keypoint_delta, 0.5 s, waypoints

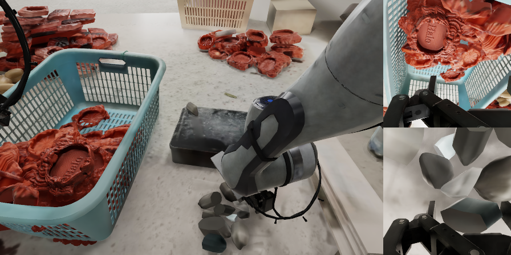R 166 658 432, 2 100 -1, -40 2 92, 82. L -348 282 330, -3 88 47, -100 0 -7, 88. Camera 672, 0 66 75, 100 0 0

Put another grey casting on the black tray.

R504503502495502500493497509
